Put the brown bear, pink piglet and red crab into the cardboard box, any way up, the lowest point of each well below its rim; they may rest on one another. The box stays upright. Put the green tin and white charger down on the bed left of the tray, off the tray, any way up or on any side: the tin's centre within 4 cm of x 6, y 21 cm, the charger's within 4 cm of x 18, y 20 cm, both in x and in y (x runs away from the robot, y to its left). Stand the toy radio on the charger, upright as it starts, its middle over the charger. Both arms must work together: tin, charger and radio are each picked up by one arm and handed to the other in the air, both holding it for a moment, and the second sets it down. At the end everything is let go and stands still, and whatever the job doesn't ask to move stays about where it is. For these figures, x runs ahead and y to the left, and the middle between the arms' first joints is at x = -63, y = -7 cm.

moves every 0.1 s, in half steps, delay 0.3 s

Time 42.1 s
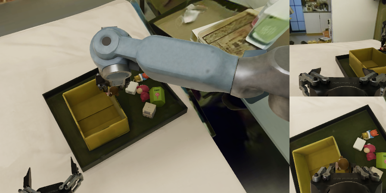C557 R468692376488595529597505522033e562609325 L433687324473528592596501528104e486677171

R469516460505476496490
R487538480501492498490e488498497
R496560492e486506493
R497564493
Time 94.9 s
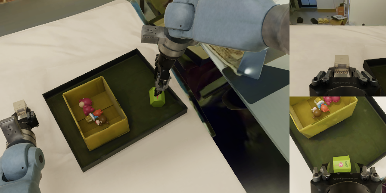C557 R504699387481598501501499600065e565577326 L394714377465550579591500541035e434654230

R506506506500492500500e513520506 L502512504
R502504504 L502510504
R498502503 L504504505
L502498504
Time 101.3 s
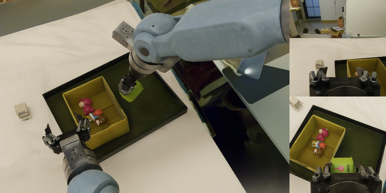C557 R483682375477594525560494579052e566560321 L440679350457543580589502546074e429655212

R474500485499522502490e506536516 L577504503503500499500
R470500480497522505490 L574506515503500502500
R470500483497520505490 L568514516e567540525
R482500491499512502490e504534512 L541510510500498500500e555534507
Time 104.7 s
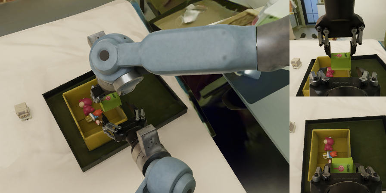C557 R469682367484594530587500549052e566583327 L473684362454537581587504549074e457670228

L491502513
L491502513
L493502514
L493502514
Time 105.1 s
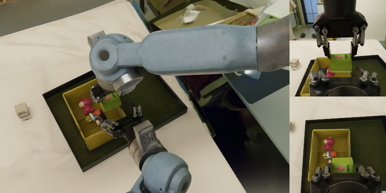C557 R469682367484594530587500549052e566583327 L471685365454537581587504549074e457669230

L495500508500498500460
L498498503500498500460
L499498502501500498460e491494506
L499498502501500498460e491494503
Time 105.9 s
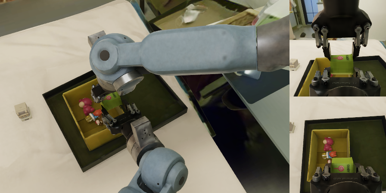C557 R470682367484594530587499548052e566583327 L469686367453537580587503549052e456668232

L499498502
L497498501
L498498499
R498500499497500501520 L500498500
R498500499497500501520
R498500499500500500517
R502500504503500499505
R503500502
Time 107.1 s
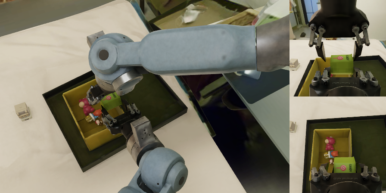C557 R468682366483594529587501549070e566582327 L469686367453537580587503549052e456668232

R511450495e529508507
R528472509e541528510 L469502492
R547488512 L441506485498502499490
R556480520 L425508479497502498490
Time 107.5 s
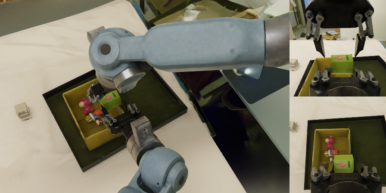C557 R470675365483594530587500549070e569580327 L469686367453537580587503549052e455668231

R557482523 L430506478495502497490
R561490528e559514505 L432506479495502497490
R561494531e557518504 L431506481
R562498526 L430510478497502498490
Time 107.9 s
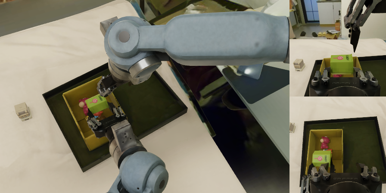C557 R478672367483594529587501549070e578582329 L458687364455539580588503548052e448666226

R562494526 L432512479495504497490
R561492528 L428510479
R537496520 L431514481497502498490
R516500508 L432522479495504497490
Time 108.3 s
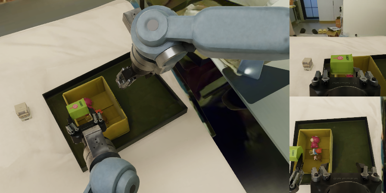C557 R490670372483594529587500549070e589584330 L445688361458542580589502546052e440663219

R503500502 L429522480495502497490
R505500503 L430530478
R507500504 L436538482497500498490
R507500504 L436542482
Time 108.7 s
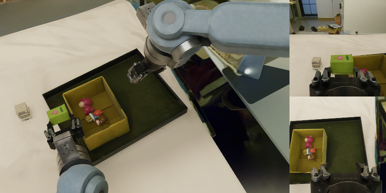C557 R495669375483594529587501549070e595583329 L430691357461545580590501543052e431658211

R506500506 L437546483496500499490
R506500506e498488499 L440554482
R506500506e498488499 L442556483496502499490
R506498506 L446560484
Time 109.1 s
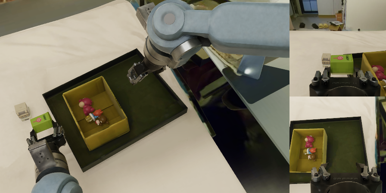C557 R495670374483594529587501549070e595583329 L418698354463547580591500542052e427655206

R504500505 L448558485497500498490e505506489
R504500505 L457556486e507508493
R504500505 L466542487
R504500505 L483536493
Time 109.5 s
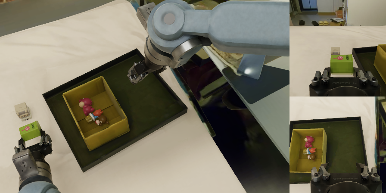C557 R496669375483594529587500549070e595582329 L409707352464548580591500541052e426653204

R504500505 L495536497
R502500504 L499534497
L498528496
L498524496
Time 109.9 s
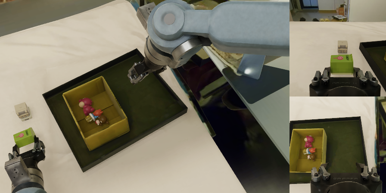C557 R496670375483594529587500549070e595582329 L403714351464549580591500541052e427654203

L499522497
L499522497
L499520497
L499520497
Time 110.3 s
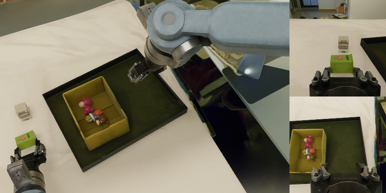C557 R496670375483594530587500549070e594582329 L403719351464549579591500541052e428655204

L502514497497502501519
L502510497497500501519
L499506497498500499516
L500504500500500500506
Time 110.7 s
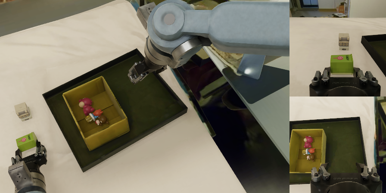C557 R496670375484594530587500549070e594582329 L403721350464549579591500541053e428656204

hold
hold
hold
hold
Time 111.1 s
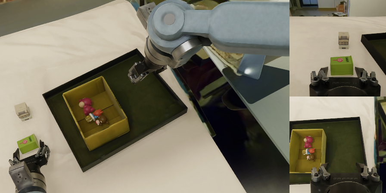C557 R496670375484594530587500549070e594582329 L403722350464549579591500541070e428656204

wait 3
L507488486
L511476472
L519460460
L524450456
L529438457
L529432457
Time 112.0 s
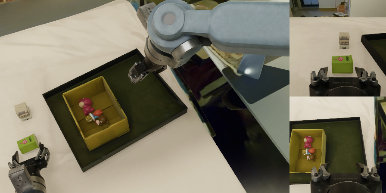C557 R496670375484594530587500549070e594582329 L404719346464550579591500542070e427655200

L526420460
L526414460
L519444479
L512480496e503502488
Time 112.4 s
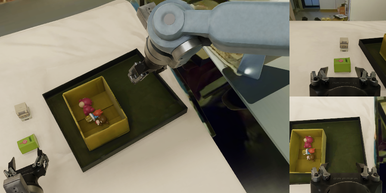C557 R496670375484594530587500549070e594582329 L408708337463550579591500542070e423650191

L504502498e508508496
hold
hold
hold
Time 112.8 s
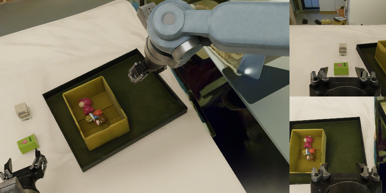C557 R496670375484594530587500549070e594582329 L410699333464549579591500542070e422646186

hold
hold
hold
hold
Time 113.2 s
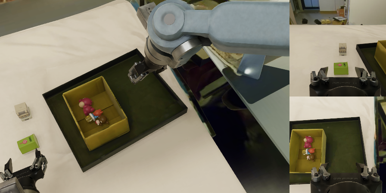C557 R496670375484594530587500549070e594582329 L410699333464550579591500541070e422647186

hold
hold
hold
hold
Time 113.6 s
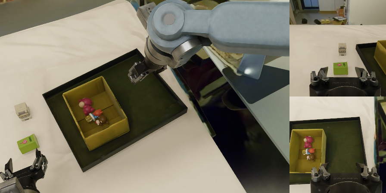C557 R496670375484594530587500549070e594582329 L410699333464550579591500541070e422647185

hold
hold
hold
hold
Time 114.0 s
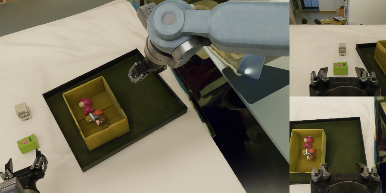C557 R496670375484594530587500549070e594582329 L410699333464550579591500541070e422647185

done
